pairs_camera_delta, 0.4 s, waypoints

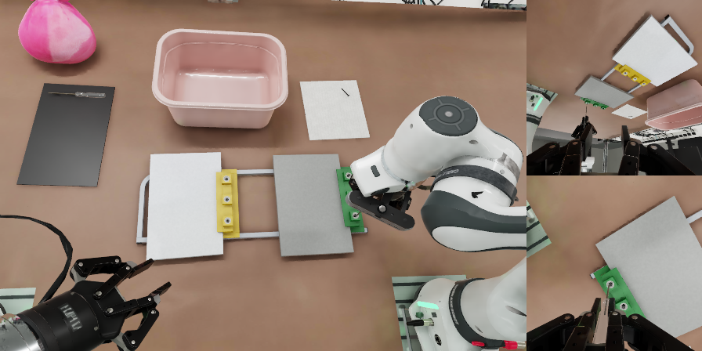R 238 61 786, -3 41 91, -89 -43 17, 10. L -162 149 509, 49 -18 85, -65 -73 22, 38. Camera 859, 10 -37 -92

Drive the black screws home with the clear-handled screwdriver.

R: position x=+1 y=+6 z=+5 rotation rx=-3.0 ry=+21.2 rz=+48.1 grip=-10 | L: position x=+0 y=+0 z=+0 grip=+1
